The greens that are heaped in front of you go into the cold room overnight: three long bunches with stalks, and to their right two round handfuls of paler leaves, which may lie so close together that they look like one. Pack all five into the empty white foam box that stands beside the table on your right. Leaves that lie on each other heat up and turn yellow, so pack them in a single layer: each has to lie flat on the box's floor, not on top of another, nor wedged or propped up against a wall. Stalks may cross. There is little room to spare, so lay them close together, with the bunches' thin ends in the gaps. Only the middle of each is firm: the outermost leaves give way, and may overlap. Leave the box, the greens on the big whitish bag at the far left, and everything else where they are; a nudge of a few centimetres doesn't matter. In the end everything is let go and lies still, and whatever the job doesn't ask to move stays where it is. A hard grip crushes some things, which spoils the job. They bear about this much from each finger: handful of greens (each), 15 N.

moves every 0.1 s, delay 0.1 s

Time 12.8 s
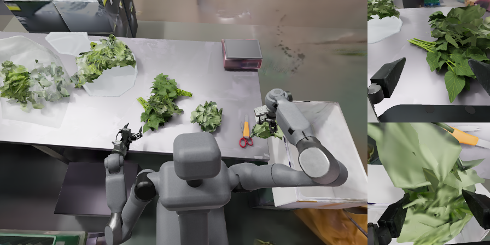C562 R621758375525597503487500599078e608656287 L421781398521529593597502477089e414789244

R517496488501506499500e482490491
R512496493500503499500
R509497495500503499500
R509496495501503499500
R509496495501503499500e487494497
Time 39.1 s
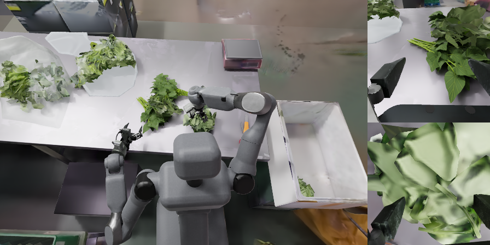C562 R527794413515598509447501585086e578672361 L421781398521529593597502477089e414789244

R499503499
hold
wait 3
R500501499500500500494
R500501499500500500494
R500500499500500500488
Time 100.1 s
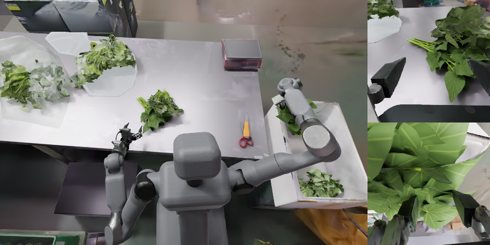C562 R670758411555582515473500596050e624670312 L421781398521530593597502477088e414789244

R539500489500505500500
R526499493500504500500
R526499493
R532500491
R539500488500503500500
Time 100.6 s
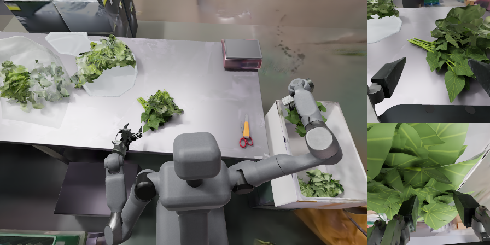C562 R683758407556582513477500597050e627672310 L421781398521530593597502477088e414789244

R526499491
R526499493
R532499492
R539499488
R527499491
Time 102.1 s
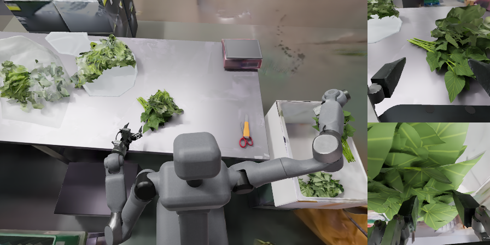C562 R725765394556582512479499598050e636686308 L421781398521530593597502477088e414789244

R514537493
R510525494
R506525496
R505530499
R502539498e504512507
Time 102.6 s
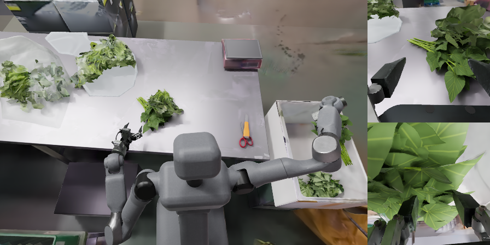C562 R729780392556582512480500598050e639692310 L421781398521530593597502477088e414789244

R500526499e502506506
R501525498
R503531500
R502540498
R502527497
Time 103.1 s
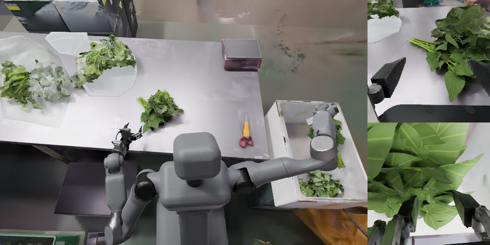C562 R729793393556582512480500598050e641697312 L421781398521530593597502477088e414789244

R502525498
R504529500
R502538498
R502527497
R503525498
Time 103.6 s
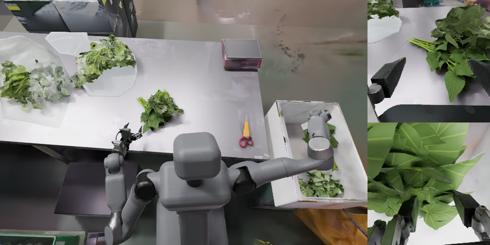C562 R730809392556582512480500598050e644706315 L421781398521530593597502477088e414789244

R504530500
R503533497
R504534496
R505535498
R504529497
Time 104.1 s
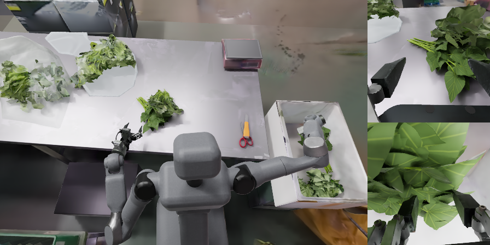C562 R731823393556582513480499598050e644713320 L421781398521530593597502477088e414789244

R504524496
R505522498
R504521498
R504512497
R503509499
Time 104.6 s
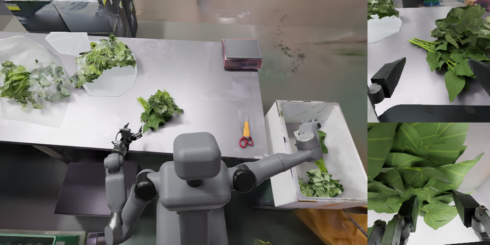C562 R732835392556582512480500598050e642718328 L421781398521530593597502477088e414789244

R503510500
R503510500
R503507499
R503505499
R503505500
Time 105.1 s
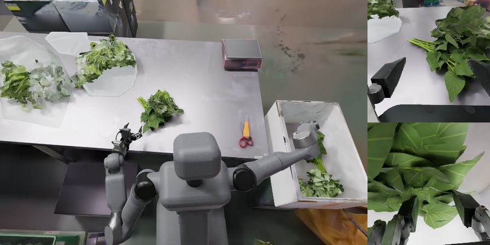C562 R732839392556582511480500598050e641720331 L421781398521530593597502477088e414789244

R503506500
R502506500
R502506499
R502504500
R502502500
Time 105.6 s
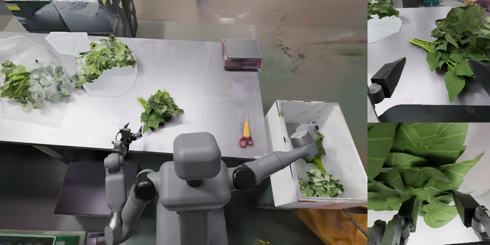C562 R733842392556582511480500598050e641722333 L421781398521530593597502477088e414789244

hold
hold
hold
hold
R500500500500500499522
R500500500500500499522
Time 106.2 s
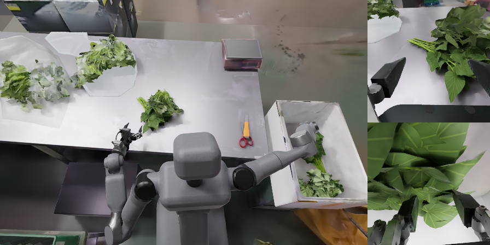C562 R734842392556582511480500598052e641723333 L421781398521530593597502477088e414789244

R499500499500499500516
R500500499500500500506
hold
hold
hold
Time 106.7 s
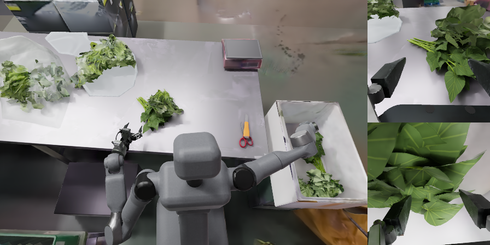C562 R734842392556582512480500598071e641722333 L421781398521530593597502477088e414789244

hold
R500488500
R500475500
R499463502501500501516
R497456502501500501516
R495450504502500501512
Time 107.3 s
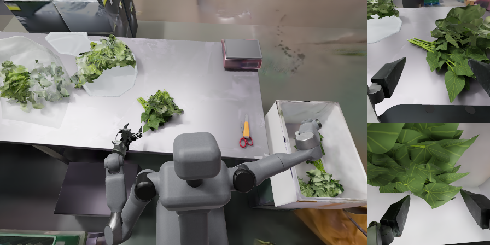C562 R734831391557581510479502598079e643717326 L421781398521530593597502477088e414789244

R492449505503500501500
R492448505503501501500
R492448505
R494445505
R494444503
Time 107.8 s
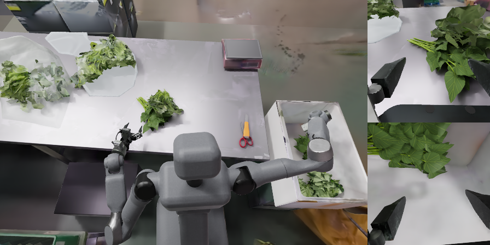C562 R731803392557582511480501598087e644705313 L421781398521530593597502477088e414789244

R495445502
R496446501
R497446501
R497446501
R497446501
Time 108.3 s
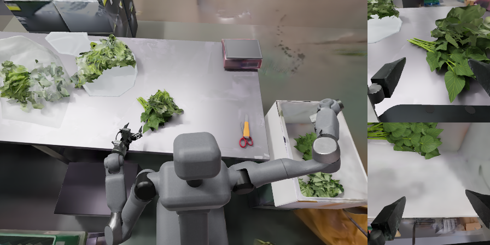C562 R728779392556582511480501598087e640693309 L421781398521530593597502477088e414789244

R498445500
R499466501
R501486502
hold
hold
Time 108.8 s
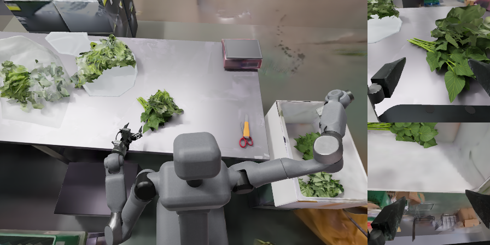C562 R727762392557581512480500598087e637686307 L421781398521530593597502477088e414789244

hold
R486502502500495501500
R472502505499491502500
R463500506499488502500
R463499507500488502500
R464500505499489502500
R464500505499489502500
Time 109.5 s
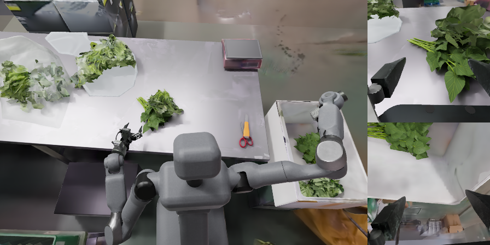C562 R713763395552583520464500593087e635682300 L421781398521530593597502477088e414789244

R463500506499488502500
R463501506499488502500e491487490
R476500504500492501500e492488495
R476500502499493501500
R469501503499490502500
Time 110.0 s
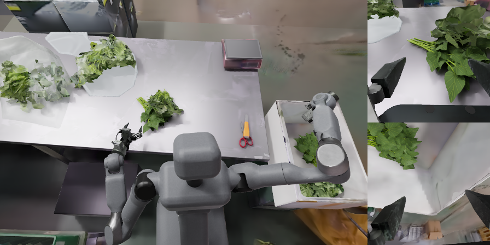C562 R697763399545585528448500585087e632678295 L421781398521530593597502477088e414789244

R463501506499488502500
R476500503499493501500
R475500504500492501500e492489497
R467499506500489501500e490488496
R464501503498488501500
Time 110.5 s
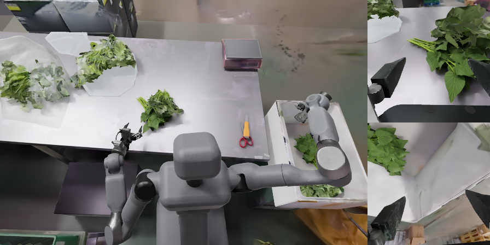C562 R681764402536587535432499574087e629675292 L421781398521530593597502477088e414789244

R475501503499492501500
R475499505500492501500
R468499506500490501500e491490499
R462499507500488502500e489487500
R476500503499492500500
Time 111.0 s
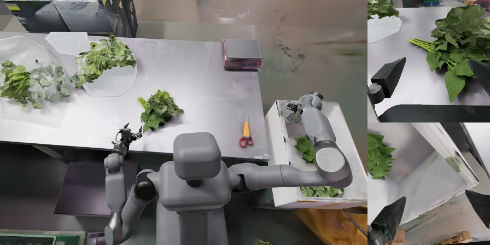C562 R667764405528588539422497562087e627672291 L421781398521530593597502477088e414789244

R475501503499492501500
R468501505499490501500
R462500507500488502500e490489502
R473500505500492501500e486485505
R477501502499493500500
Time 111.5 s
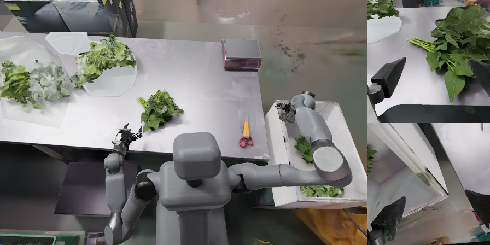C562 R652764408519588543413496548087e624669291 L421781398521530593597502477088e414789244

R468502504499490501500
R462501506500487502500e490491505
R474500505500491501500e485486507
R478501502499493500500
R469502504499490501500
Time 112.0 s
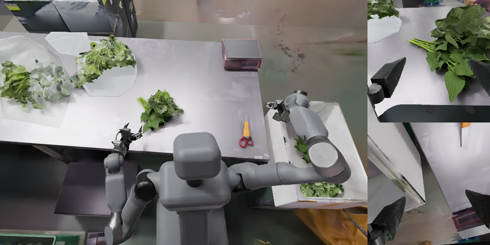C562 R638764411510589544406495533087e619664293 L421781398521530593597502477088e414789244

R461502506500488501500e489490508
R473502504500492501500e482485510
R476502501499492500500
R470502504499490500500
R461502506499488501500e486490513
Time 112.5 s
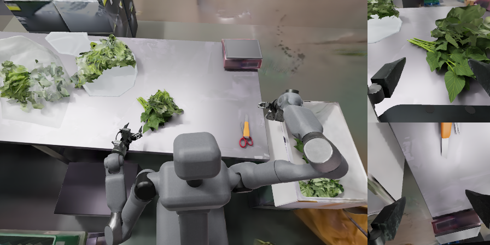C562 R622765414501589545402493516087e615660297 L421781398521530593597502477088e414789244

R473502504500491501500e480485513
R478502502499492500500
R471503502499490501500
R462502505500488501500e486492514
R473502503500492501500e478487514
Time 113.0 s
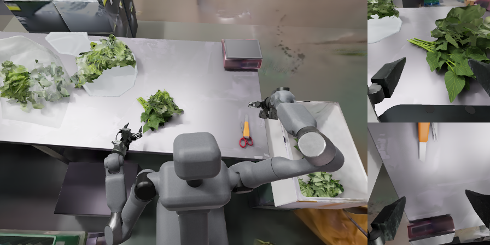C562 R608765417491589545400491500087e611657301 L421781398521530593597502477088e414789244

R476503502499492500500
R471503504499490500500
R463502506500488501500e486494516
R474501504500492501500e481491514
R477502503499492500500
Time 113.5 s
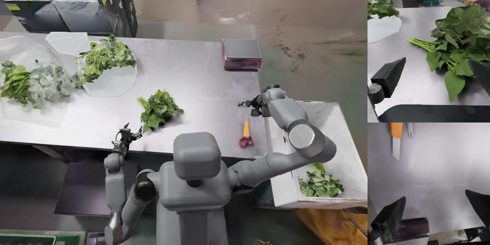C562 R593765420482588543402489483087e605654308 L421781398521530593597502477088e414789244

R470502504500490501500
R463501506500488502500e486496517
R474501504500492501500e482494514
R477502504500492500500
R468502504500490501500
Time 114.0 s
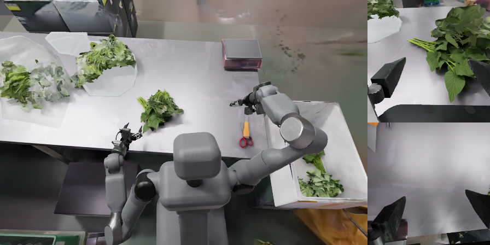C562 R579766422474588540406487468087e599652315 L421781398521530593597502477088e414789244

R462502506500488502500e488499518
R475501504500492501500e486498514
R477502504500492500500
R468502505500489501500
R462502506500488502500
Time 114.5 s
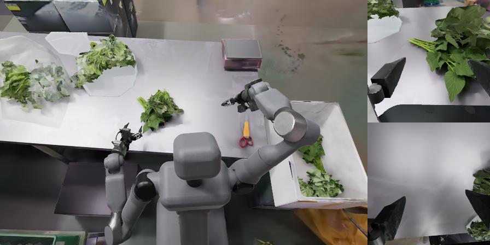C562 R565766425466587535413485452087e595652321 L421781398521530593597502477088e414789244

R475501504500492501500
R475501503500492501500e488500513
R468501505501490501500e486502517
R463503505501488501500
R474502503500492501500
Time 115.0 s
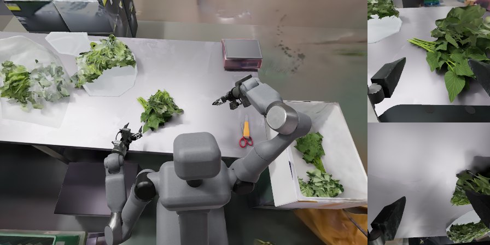C562 R549766428458586529423484438087e591653329 L421781398521530593597502477088e414789244

R474502504500492501500
R468501505500490502500
R462502505500488502500
R475502504500492501500
R474502504500492501500e498509516
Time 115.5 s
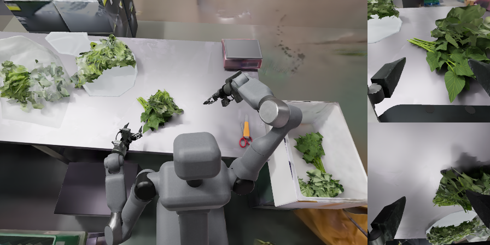C562 R533766431451585522436482425087e587656339 L421781398521530593597502477088e414789244

R468501505501490502500e498511519
R460501505500488503500
R474502503500492502500
R474502504500492502500
R468502504500490502500
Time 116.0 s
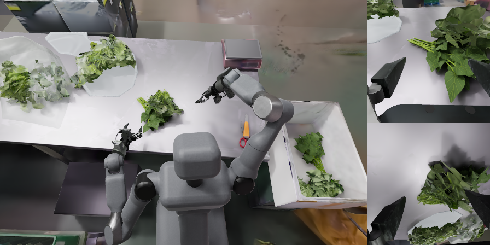C562 R520767434445583514449481416087e584661347 L421781398521530593597502477088e414789244

R461502506501488502500e492517524
R474502504501492501500e500514517
R473500504500493503500
R468500504500490503500
R462502505500488503500
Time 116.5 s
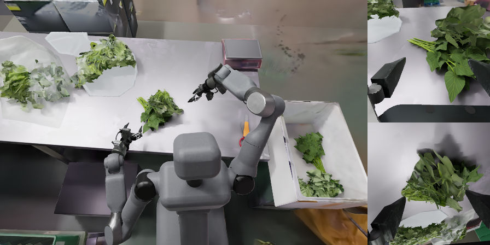C562 R506767436441581506463480409087e581667355 L421781398521530593597502477088e414789244

R474502504500492502500e494517518
R475502505500493502500e496519518
R467500505500491503500
R462502505501489503500
R473502503501492502500
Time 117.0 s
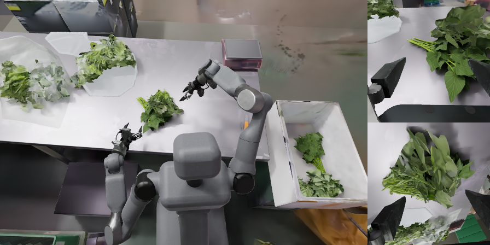C562 R489767439438578495482480404087e574676365 L421781398521530593597502477088e414789244

R479502503500494501500e494519515
R480501503500494501500e496521515
R478499502500495503500
R483501502500495502500
R487501501500496501500
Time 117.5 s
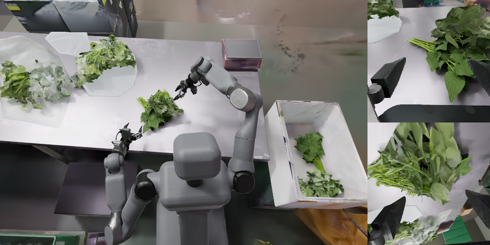C562 R481767441437577490491480402087e570683371 L421781398521530593597502477088e414789244

R490502502500497501500e499514508
R492501501e502514508
R491499500499498502500
R492499500
R492501500500498501500
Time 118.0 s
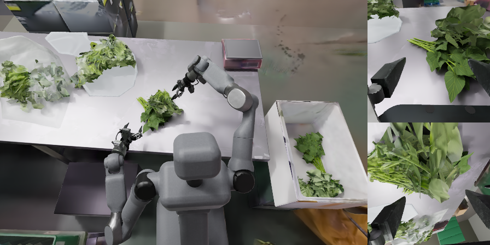C562 R477767442437576487496480402087e568688374 L421781398521530593597502477088e414789244

R493501499e501512506
R495502500e504512506
R495498499
hold
hold
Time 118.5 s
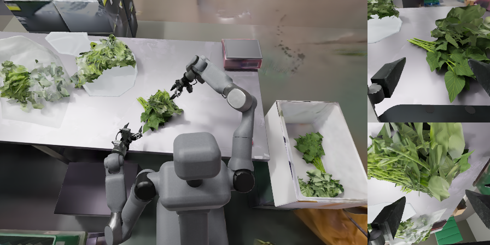C562 R474768442436576486498480402087e568691376 L421781398521530593597502477088e414789244

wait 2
R495511494500499500500
R491521488
R487528481498499499500
R486529479
R490520485e505511505
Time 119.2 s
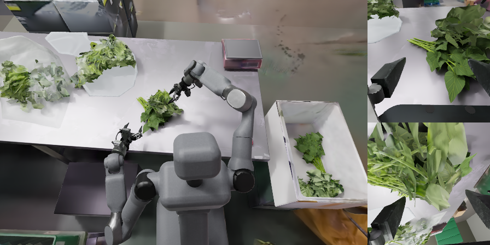C562 R471775438437576486497480402087e568693377 L421781398521530593597502477088e414789244

R491517487e505513505
R489516491
R492513491
R493512493
R492511495e501512505
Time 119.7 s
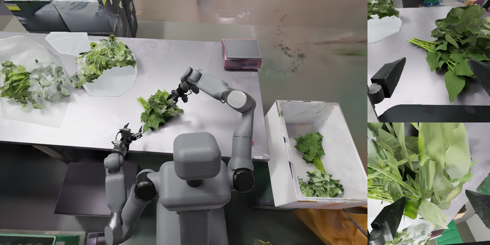C562 R466784434437576486498480402087e569698379 L421781398521530593597502477088e414789244

R492512494e502514505
R494506495
R496505498
R497506499
R497506498
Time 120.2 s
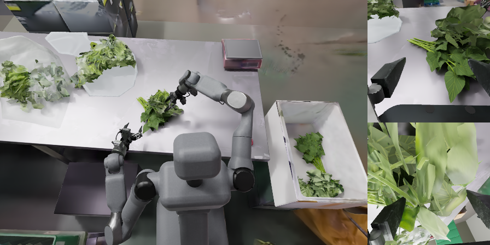C562 R464788432437576485498480402087e570701380 L421781398521530593597502477088e414789244

R496505498e502510503
R496505497e502511503
R495504497
R497505498
R498503499
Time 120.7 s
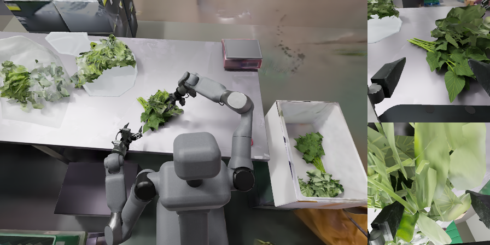C562 R463791432437576485498480402087e570704381 L421781398521530593597502477088e414789244

R498501499
hold
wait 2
R499500499500500499495
R500500500500500499495
R500500500500500500489
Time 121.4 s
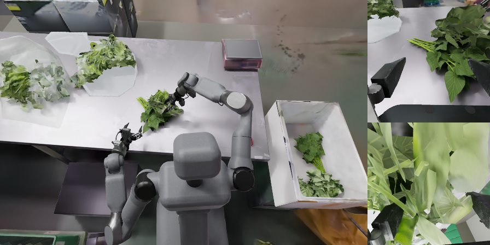C562 R462791431437577485498479402084e570704381 L421781398521530593597502477088e414789244

R501500500500500500489
R501500500500500500489
R500500499500500500489
R500501499500500500489
R500501498500500500489
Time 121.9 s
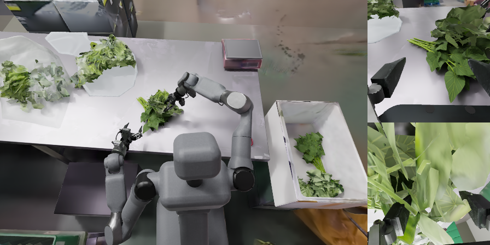C562 R462791432437576486498480402067e570704381 L421781398521530593597502477088e414789244

R500500498500499500489
R499500498499499500489
R499501499499500499489
R500502500500500499489
R501502501500500500489
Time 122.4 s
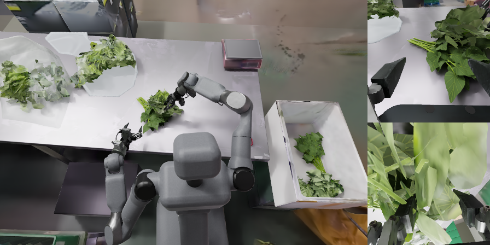C562 R462791431437576485498479402054e569704381 L421781398521530593597502477088e414789244

R501502501500500500489
R501502502500500500489
R501502502500500500489
R501502501501500499489
R501502501501501499489
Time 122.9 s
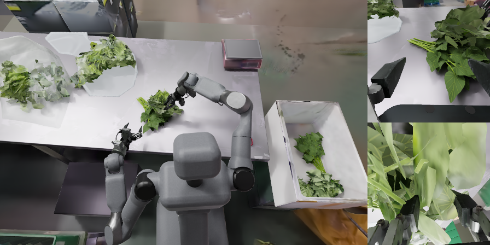C562 R462791431437576485499479402046e569704381 L421781398521530593597502477088e414789244

R501502502500501500495
R501501502500500500495
R501502502500500500495
R501502502500500499505
R501502502
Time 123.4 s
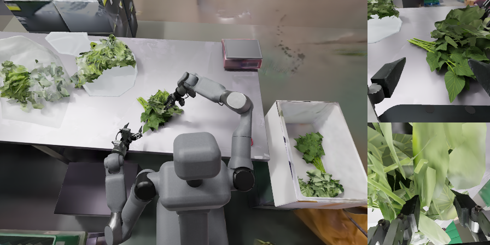C562 R462791431437576485498479402046e569704381 L421781398521530593597502477088e414789244

R501502502
R501502501
R501502501
R501502501
R501502501
R501502501
R501502501
R501502501
R501502501
R501502501
R501500501
R501499501
R501487501
R501476501
R500461502
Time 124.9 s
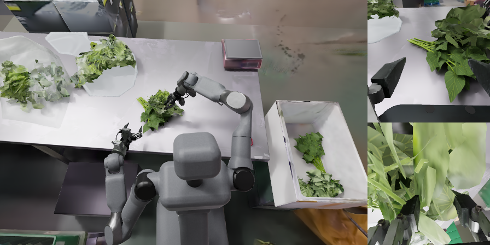C562 R462789431438577484498478402046e569703380 L421781398521530593597502477088e414789244

R498450504
R497442505502500502500
R497439504
R496459503
R496480504
